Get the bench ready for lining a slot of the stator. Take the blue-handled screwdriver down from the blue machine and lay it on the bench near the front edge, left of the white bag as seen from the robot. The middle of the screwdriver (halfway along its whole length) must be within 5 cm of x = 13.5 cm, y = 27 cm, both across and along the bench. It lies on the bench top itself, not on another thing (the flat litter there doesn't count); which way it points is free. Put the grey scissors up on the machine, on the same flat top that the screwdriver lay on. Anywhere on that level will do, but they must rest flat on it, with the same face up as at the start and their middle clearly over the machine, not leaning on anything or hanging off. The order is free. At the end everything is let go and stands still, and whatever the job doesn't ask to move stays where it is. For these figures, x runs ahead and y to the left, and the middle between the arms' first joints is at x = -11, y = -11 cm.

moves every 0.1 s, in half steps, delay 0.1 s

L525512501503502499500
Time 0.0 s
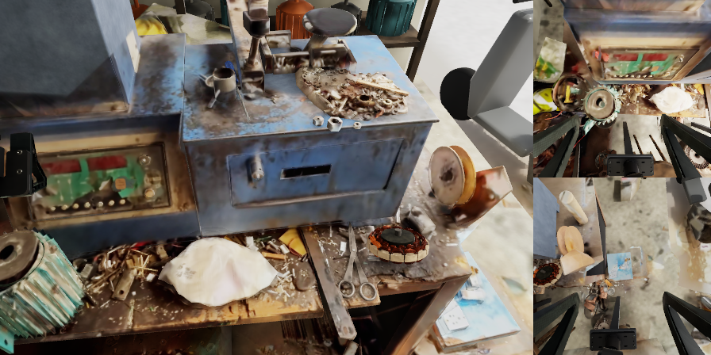C546 R643583354494587548599500512098 L422581325493586550599500515098

L551522502504504500500
L572526502509504499492
L578520497513500499492
L575520494511496498500
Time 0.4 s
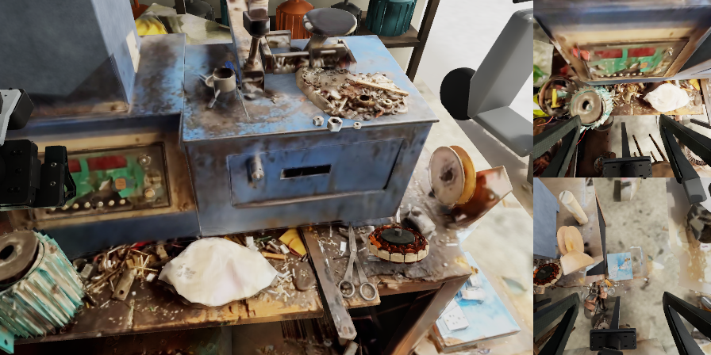C546 R643583354494587548599500512098 L431586326496586551600499509093

L547512494508492497500
L544516497508490497494
L553518501511492498494
L569524498511494498500
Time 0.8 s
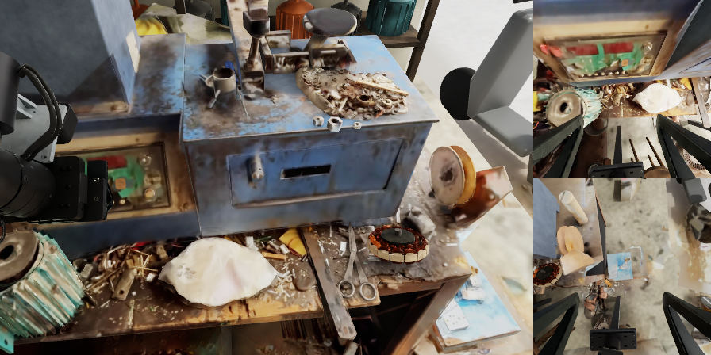C546 R643583354494587548599500512098 L444592326499584555600498505086

L544512497509492499500
L540514500509490499495
L550516504511492498495
L566524501512494496500
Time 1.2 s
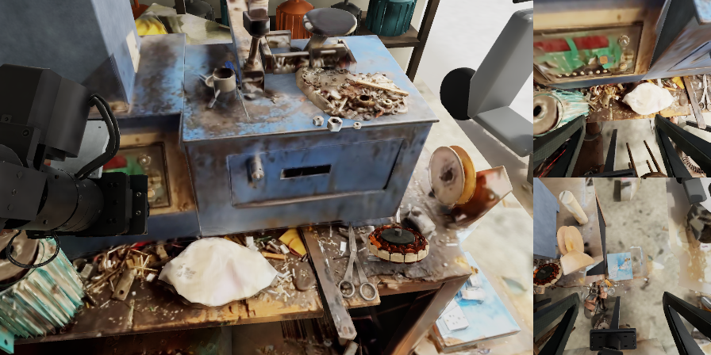C546 R643583354494587548599500512098 L455596327500582558600498503081

L542514501510492497500
L540512500511490498494
L550514504513492499494
L565524503511494498500
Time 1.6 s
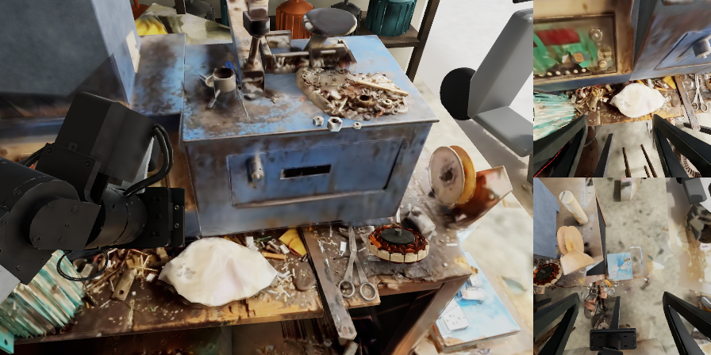C546 R643583354494587548599500512098 L466600327502579561600497500076

L541516505510492497500
L542520507507490498495
L551522506510492497495
L568530507511496498500
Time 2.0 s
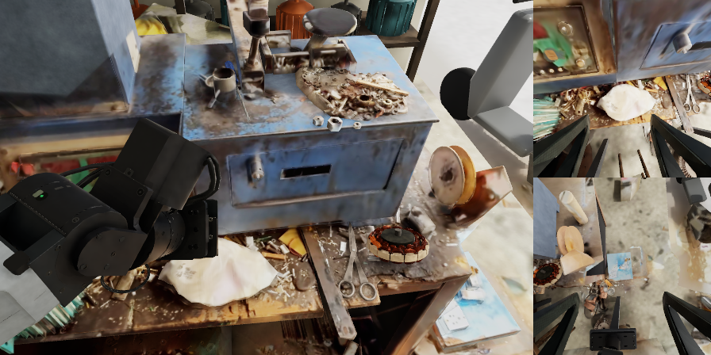C546 R643583354494587548599500512098 L476604327504577564600496499072

L543524506507494498500
L543522506508494501494
L553520507511494500494
L568530507511498500500
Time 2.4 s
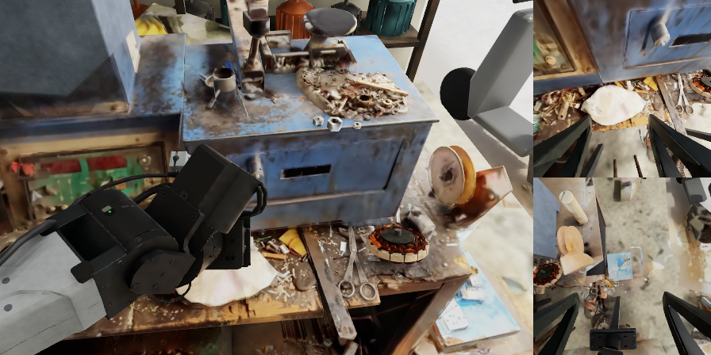C546 R643583354494587548599500512098 L487609328506574567600495496066

L545524506507494498500
L543524506507494498495
L553524507510496497495
L568534507511498500500
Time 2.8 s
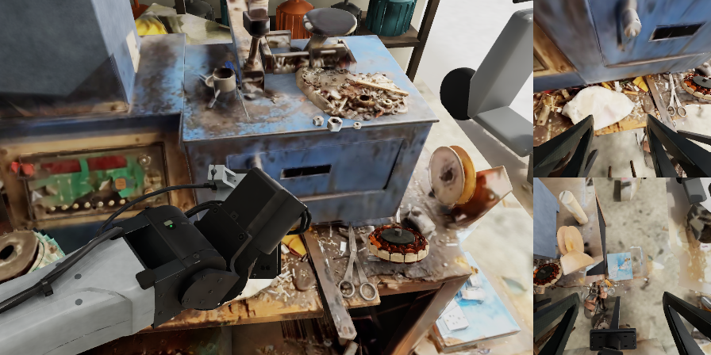C546 R643583354494587548599500512098 L496613328507572569600495495063

L545528504508496501500
L543526506508496501495
L552526509510496497495
L567536508510498497500
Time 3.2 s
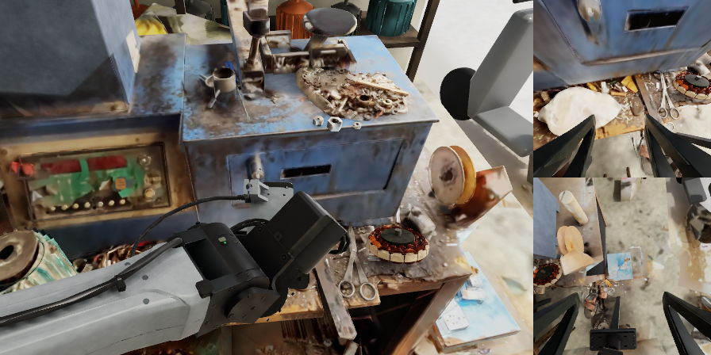C546 R643583354494587548599500512098 L506619329509570571600495493059

L547526507507496498500
L546522509507496498500
L556520515510496495500
L573528515511496493500
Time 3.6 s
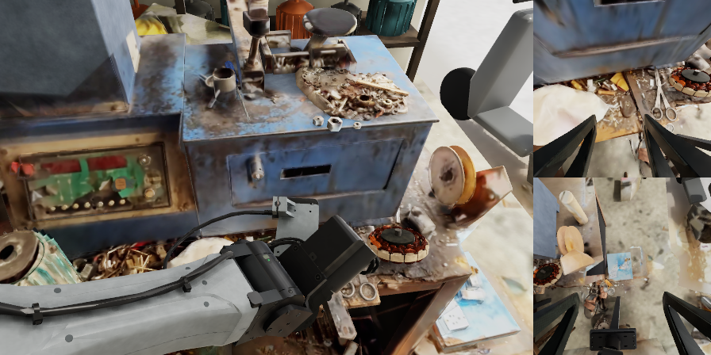C546 R643583354494587548599500512098 L514627329509569572600496492058

L557512513509496493500
L556508515510496491494
L563510520511494489494
L571522521510496491500
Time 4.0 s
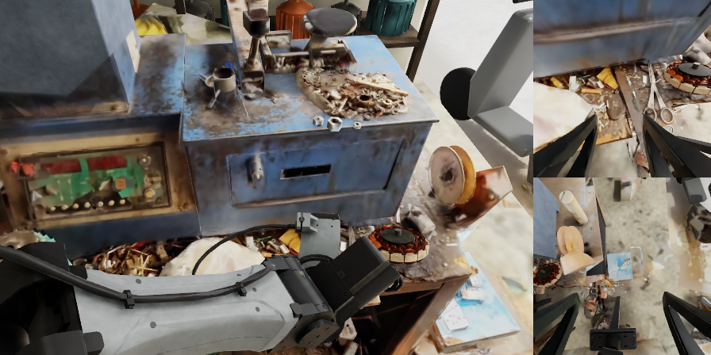C546 R643583354494587548599500512098 L524635330510567573600495491052

L556518515509496493500
L547512516509496493500
L547502516510496491500
L547502516508496490500
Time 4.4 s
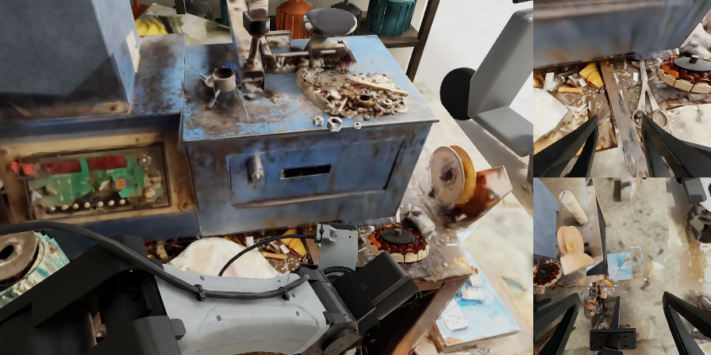C546 R643583354494587548599500512098 L530642331510567574599495491052

L542502514507496492500
L538498512507496492500
L534492513507496492500
L532490512507496492500
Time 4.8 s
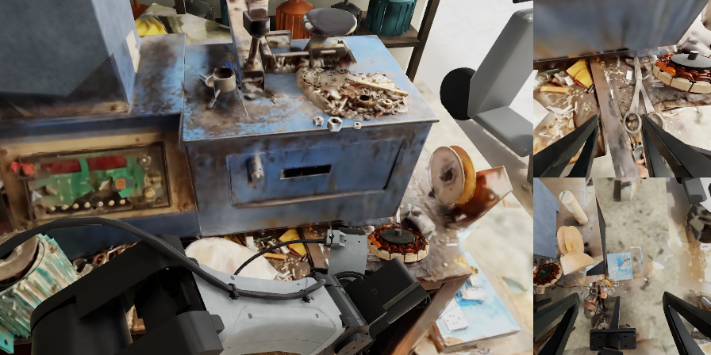C546 R643583354494587548599500512098 L533646332510566574599495491052

L532490512507496492500
L533490510507496492500
L533492510507496492500
L528488511507496492500
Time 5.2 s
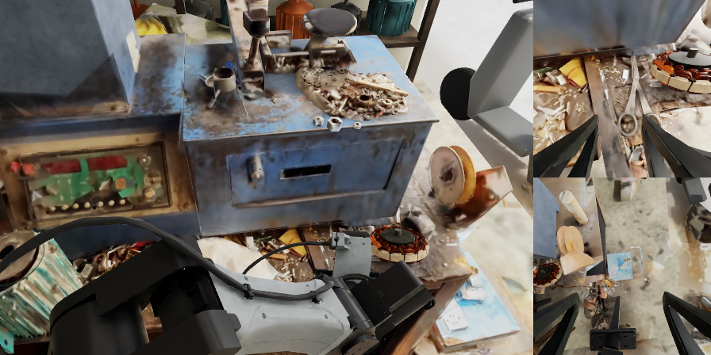C546 R643583354494587548599500512098 L535647332510566574599494492052

L524484511507496492500
L520480510507496494500
L520480510507496494500
L520480510507498494500
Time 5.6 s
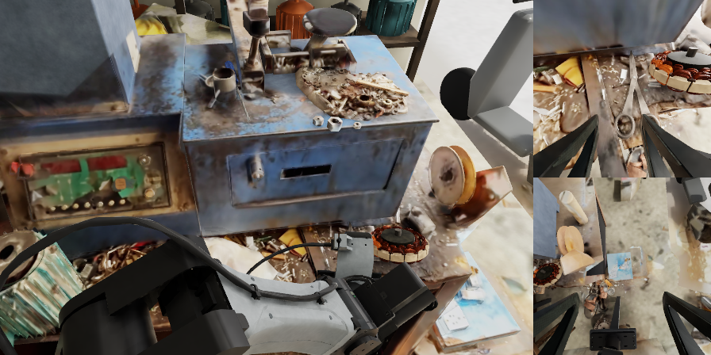C546 R643583354494587548599500512098 L536648333510566575599494492052

L517484506507498494500
L513488505504498495500
L509492504
L505494504
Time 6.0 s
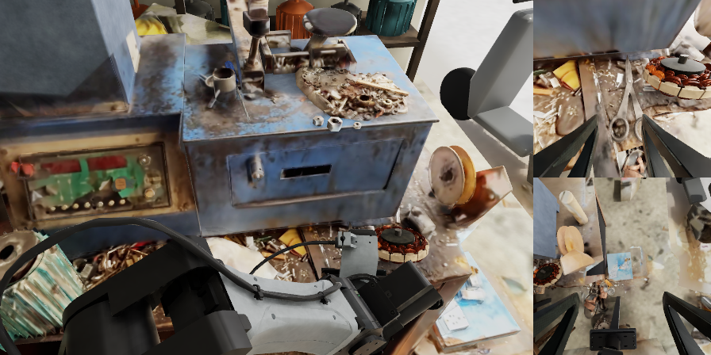C546 R643583354494587548599500512098 L538646333511564576599492493052

hold
hold
hold
L494502517502498501494
L489504534504496500494
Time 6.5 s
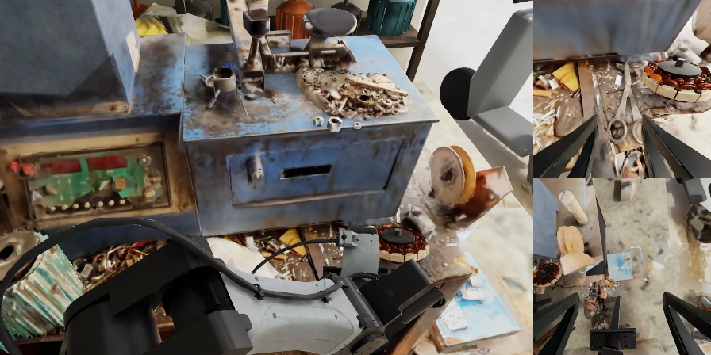C546 R643583354494587548599500512098 L539646334511563577599491493051

L482506559507492498489
L469506582508488501492
L471504564507492503500
L473504565507492503492
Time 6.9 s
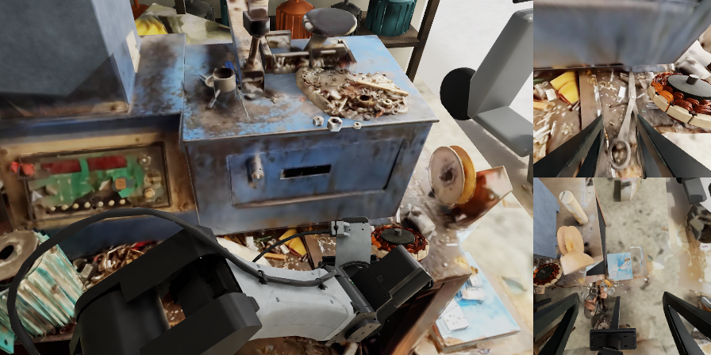C546 R643583354494587548599500512098 L536647344508560580599488499039

L474504569507492503492
L476506557507494505500
L481508557507496505494
L491506557507498505494
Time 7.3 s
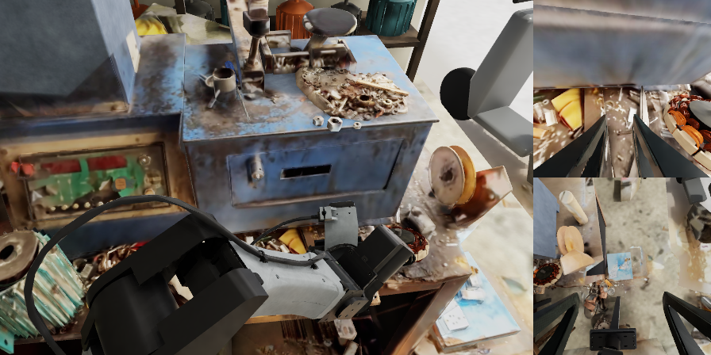C546 R643583354494587548599500512098 L534648352505556582599487503029

L510510542505502504500
L519514524502506505500
L529512509500508504500
L531510503500510504500
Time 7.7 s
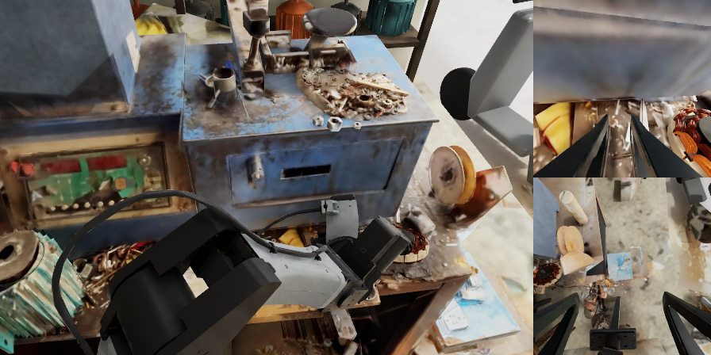C546 R643583354494587548599500512098 L536650357505555584599487503027

L530508501499510504500
L523506496499508504500
L520506497499508502500
L519508496499508504500
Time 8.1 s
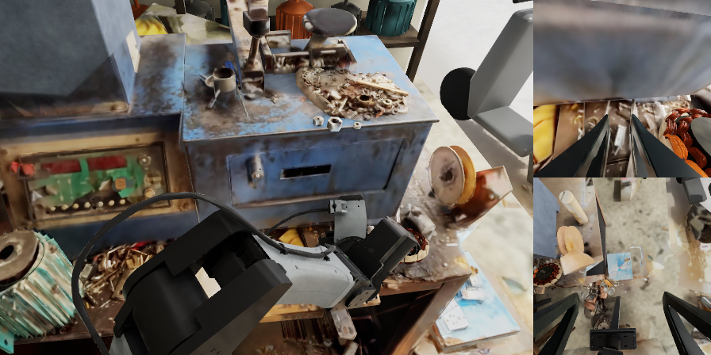C546 R643583354494587548599500512098 L540650358506554584599487501027

L519510494499508504500
L523510496499508504500
L523510496497510503500
L517508496497508503500
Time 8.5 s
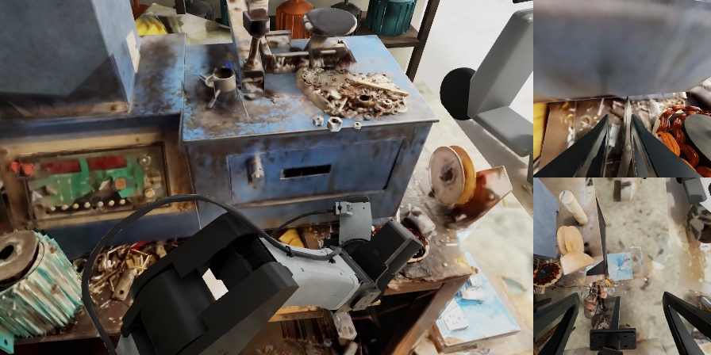C546 R643583354494587548599500512098 L543651358508554584599487499027

L510506495497508503500
L508506497497506503500
L506506496497506503500
L506506496497506503500
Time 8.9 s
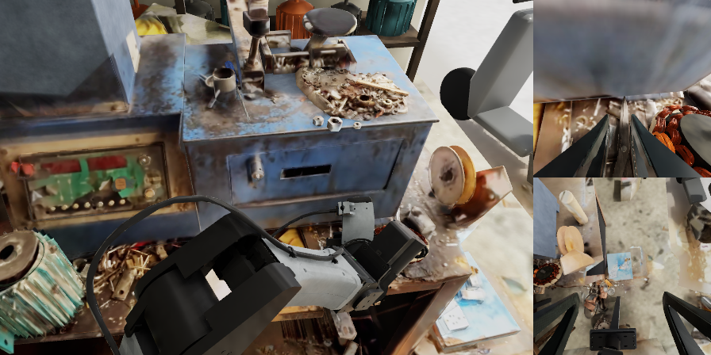C546 R643583354494587548599500512098 L543651358508554584599487499027

L506508496497506503500
L506506496499506504500
L503506497
L503502499
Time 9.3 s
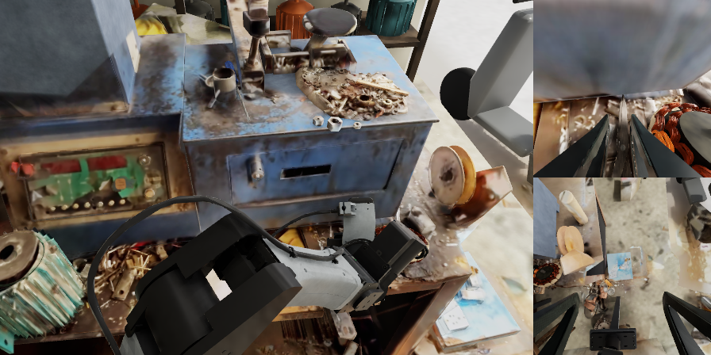C546 R643583354494587548599500512098 L544652357509555583599488497027

hold
hold
hold
L500510496496502500500
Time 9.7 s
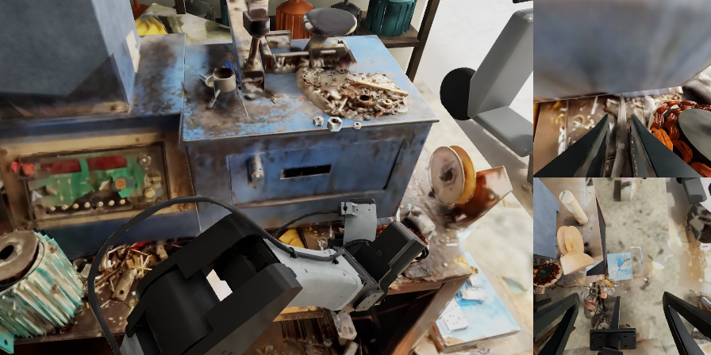C546 R643583354494587548599500512098 L544652357510555583599489496027

L500518489490504503500
L499526485488506504500
L500530483485506505500
L498530482485508505500
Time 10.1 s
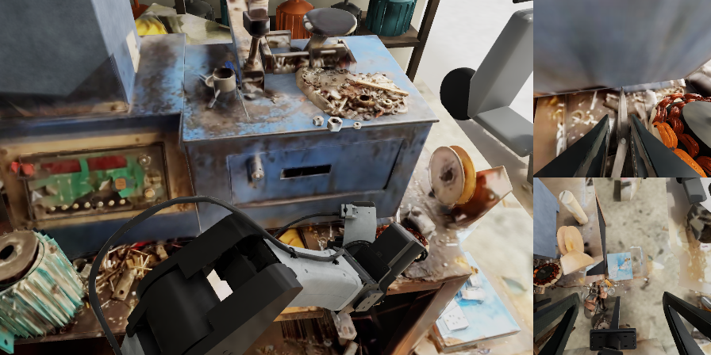C546 R643583354494587548599500512098 L544654356510559580599491494027

L501530481486508503500
L500530483486506503500
L498528482486506503500
L497528484489506502490
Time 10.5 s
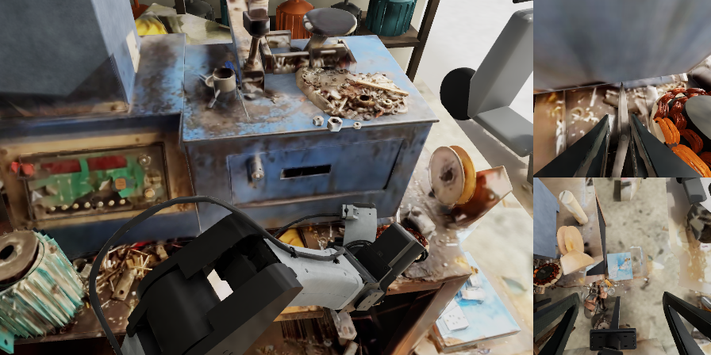C546 R643583354494587548599500512098 L544655355510561579599492493027

L497528484489504500490
L497528484489504500489
L497528486490504503494
L497528486490504503486
